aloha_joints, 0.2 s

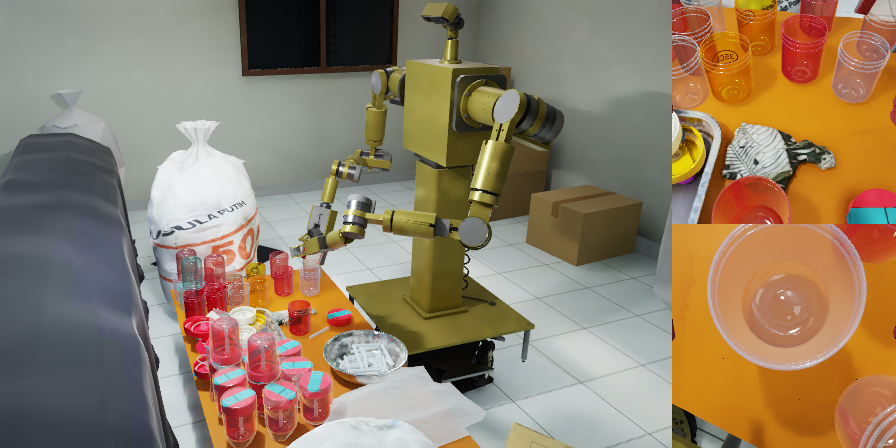R joints -93 76 -148 108 -6 -76 -148, 393 -216 129, 33 18 -93, 48 -88 0, 81. L joints -112 -77 133 -82 -75 52 63, 493 49 286, 10 -87 -48, -99 -11 0, 81. Camera 989 1675 997, -32 -88 -34, -94 34 0
[-1.955, -1.349, 2.313, -1.436, -1.311, 0.911, 1.101, 0.98, -1.617, 1.321, -2.591, 1.889, -0.108, -1.324, -2.578, 0.98]

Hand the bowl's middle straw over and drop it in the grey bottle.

[-1.953, -1.357, 2.313, -1.425, -1.296, 0.929, 1.109, 1.00, -1.617, 1.321, -2.591, 1.890, -0.108, -1.324, -2.578, 1.00]
